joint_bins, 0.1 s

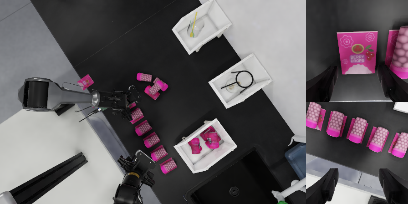R joints 41 70 -52 -2 67 24, 179 -154 148, 19 10 -98, 32 -95 -3, 60. L joints -37 108 -64 -5 56 -30, 241 95 19, -9 1 -100, -7 -100 0, 58. Camera 336 -26 935, 4 6 -100, 82 -57 0

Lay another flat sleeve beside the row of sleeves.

128 128 128 128 128 128 154 128 126 127 128 131 128 176
